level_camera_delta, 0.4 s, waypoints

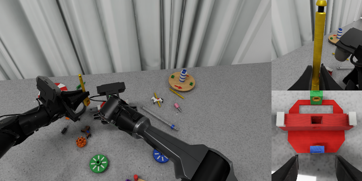R -75 589 401, -11 87 48, 97 0 23, 47. L -173 475 404, 66 19 73, 74 1 -67, 8. Camera 654, 0 75 66, 100 0 0

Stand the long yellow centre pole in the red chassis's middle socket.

R497532518500500500499 L500500500500500500492
